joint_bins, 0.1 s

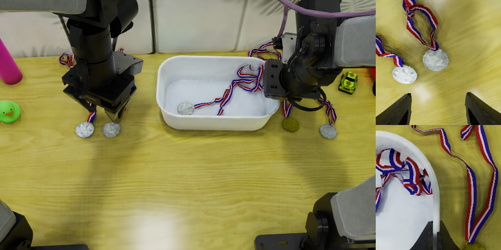R joints -1 86 40 -18 -6 6, 318 -217 54, 43 9 -90, -6 -99 -13, 2. L joints -24 101 67 -61 -1 5, 262 119 73, -8 6 -99, -48 -88 -1, 51. Camera -86 -3 556, 54 -5 -84, -5 -100 3

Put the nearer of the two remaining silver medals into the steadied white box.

128 128 128 128 128 128 0 129 129 125 133 129 127 147
